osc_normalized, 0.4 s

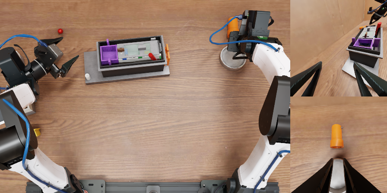R 515 -307 64, 56 -9 -82, -11 -99 3, 25. L 441 279 129, 71 -67 -21, -70 -65 -29, 74. Camera 28 35 895, 31 -1 -95, 0 -100 1

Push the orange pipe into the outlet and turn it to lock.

[0.034, -0.044, -0.022, -0.007, 0.004, -0.001, 0.47, 0.000, 0.000, 0.000, 0.000, 0.000, 0.000, -0.59]
